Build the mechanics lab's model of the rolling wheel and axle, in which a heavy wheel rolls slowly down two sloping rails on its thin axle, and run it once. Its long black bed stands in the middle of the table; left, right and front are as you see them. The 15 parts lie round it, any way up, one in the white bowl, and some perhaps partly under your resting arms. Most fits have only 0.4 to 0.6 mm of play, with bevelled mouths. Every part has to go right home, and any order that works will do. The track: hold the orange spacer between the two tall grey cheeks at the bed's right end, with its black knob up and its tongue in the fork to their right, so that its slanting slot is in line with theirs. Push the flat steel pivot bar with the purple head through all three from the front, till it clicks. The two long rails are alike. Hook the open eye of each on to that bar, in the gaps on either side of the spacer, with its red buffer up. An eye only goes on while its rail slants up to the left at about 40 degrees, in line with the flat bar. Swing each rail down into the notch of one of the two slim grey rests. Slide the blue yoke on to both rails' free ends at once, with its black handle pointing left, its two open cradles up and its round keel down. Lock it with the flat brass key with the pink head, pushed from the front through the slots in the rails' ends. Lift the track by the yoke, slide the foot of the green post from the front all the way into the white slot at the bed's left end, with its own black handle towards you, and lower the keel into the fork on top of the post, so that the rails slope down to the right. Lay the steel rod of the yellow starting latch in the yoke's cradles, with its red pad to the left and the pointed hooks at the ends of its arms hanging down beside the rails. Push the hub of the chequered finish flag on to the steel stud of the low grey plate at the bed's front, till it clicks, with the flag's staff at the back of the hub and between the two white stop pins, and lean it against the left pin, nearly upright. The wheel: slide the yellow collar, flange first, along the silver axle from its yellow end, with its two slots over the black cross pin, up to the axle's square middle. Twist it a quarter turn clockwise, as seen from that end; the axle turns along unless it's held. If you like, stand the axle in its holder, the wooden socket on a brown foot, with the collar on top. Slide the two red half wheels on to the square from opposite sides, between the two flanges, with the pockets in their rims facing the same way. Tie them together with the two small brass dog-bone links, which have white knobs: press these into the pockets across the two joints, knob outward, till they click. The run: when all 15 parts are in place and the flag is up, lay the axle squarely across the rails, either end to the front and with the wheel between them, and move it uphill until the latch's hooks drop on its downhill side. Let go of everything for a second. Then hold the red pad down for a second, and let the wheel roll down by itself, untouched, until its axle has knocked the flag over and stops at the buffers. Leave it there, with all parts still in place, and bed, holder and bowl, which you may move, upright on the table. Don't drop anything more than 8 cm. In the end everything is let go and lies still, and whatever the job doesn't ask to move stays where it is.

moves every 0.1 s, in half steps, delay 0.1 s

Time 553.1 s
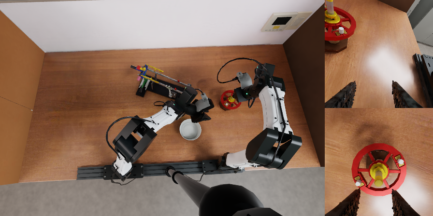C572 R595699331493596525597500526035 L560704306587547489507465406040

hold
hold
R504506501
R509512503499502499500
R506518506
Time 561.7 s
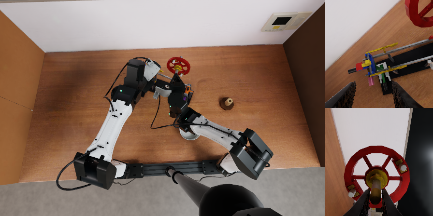C572 R514671344503508600501400508012 L483672347518566573576537447040

R476580499499518475490 L484454502513496501500
R471582511499516480490 L489458500510498501500
R462568517503514489490 L492470500507498501500
R461558515504512493490 L493490502
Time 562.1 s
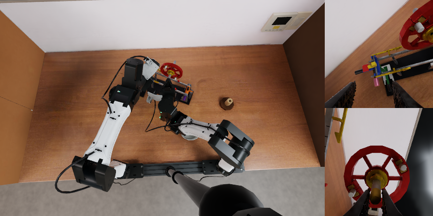C572 R506682346506506600492401507012 L481665348517562577577541450040

R466560512504512493490 L497504500
R479562508503512494490 L497508500
R489564503501510493490 L500508500
R499562499500510494490 L500506500
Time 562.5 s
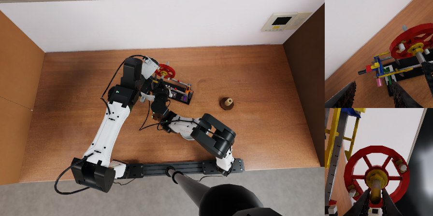C572 R499689348507503600491400503012 L481665348516562577577541451040

R504558498498510496490 L500506500
R507554496498510496490 L500506500
R510552495500510497490 L501506501
R510548495500510497490 L501506501
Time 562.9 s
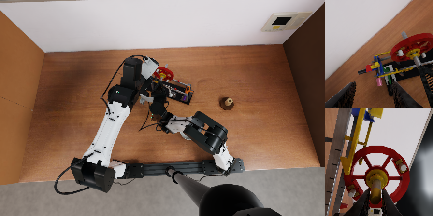C572 R499694348507502600491400503012 L481665348516562577577541451040

R510548495497508497490 L501506501
R511544494497508497490 L501506501
R511538494499508499490 L501506501
R511538494499508499490 L501506501
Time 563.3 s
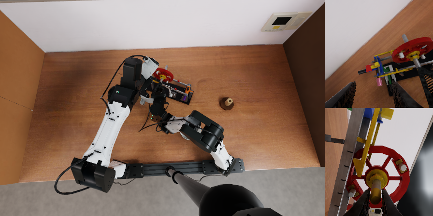C572 R499698348507502600490401503012 L481665348516562577577541451040

R511538494497508497490 L501506501
R510534493499508499490 L500506500
R510530493499508499490 L500506500
R511528494499508499490 L500506500
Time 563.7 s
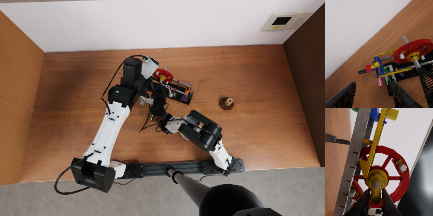C572 R498699348507502600490401503012 L481665348516562577577541451040

R511526494499508499490 L500504500
R511526494499508499490 L500504500
R511526494499508499490 L500504500
R511522494497508497490 L500504500
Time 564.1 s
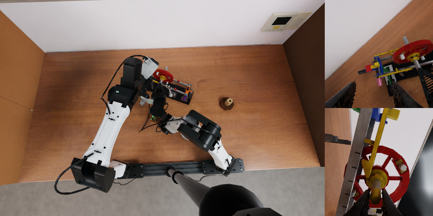C572 R499702348509503600489401504012 L481665348516562577577541451040

R507512496 L500504500
R506504497
R504504498
hold
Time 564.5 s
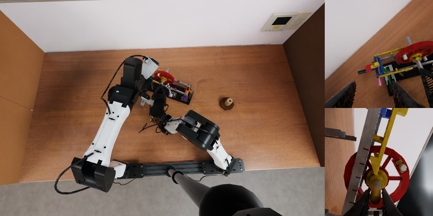C572 R500702347512503599489401504012 L481665348516562577577541451040

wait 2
R500506500
R503508500
R504512501
R507514501499498501490
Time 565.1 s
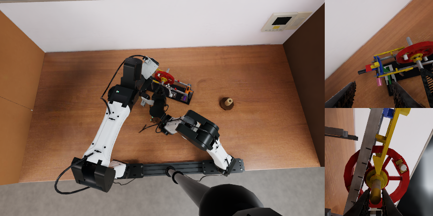C572 R500703347512503599489401504012 L481665348516562577577541451040

R504516501
R501518501
R500520500
R500516500
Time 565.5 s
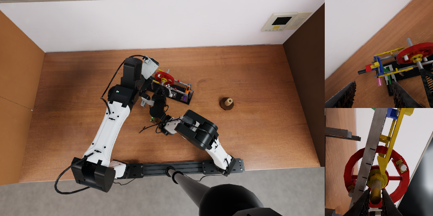C572 R500706347512504599489401505012 L481665348516562577577541451040

R500508500
hold
hold
hold
hold
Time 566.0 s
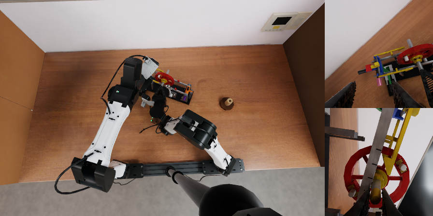C572 R500706347512503599490401505012 L481665348516562577577541451040

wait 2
R497502500
R493500502
R485498505
R479496508
R472492509
R469490509
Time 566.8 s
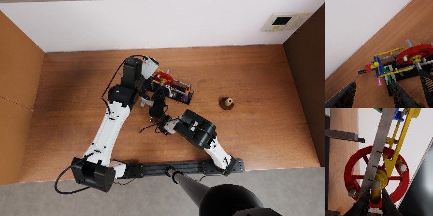C572 R498706348511504599489401505012 L481665348516562577577541451040

R468490508
R466488509
R466488509
R469488509
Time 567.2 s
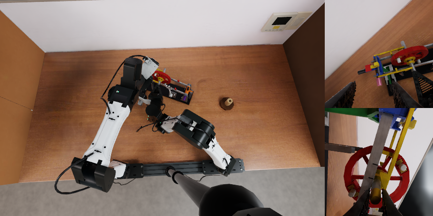C572 R494705350511504599489401505012 L481665348516562577577541451040

R478490506
R479490505
R478490506
R475490506
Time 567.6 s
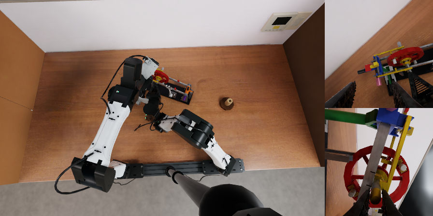C572 R492705351511504599489401505012 L481665348516562577577541451040

R476490508
R479490508
R482492508
R485492507
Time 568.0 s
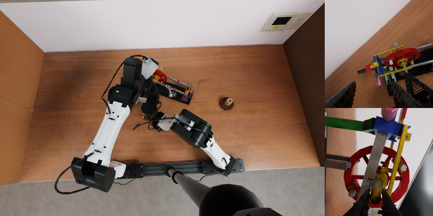C572 R490705352511504599489401505012 L481665348516562577577541451040

R486492506
R487494505
R490494505
R492494503
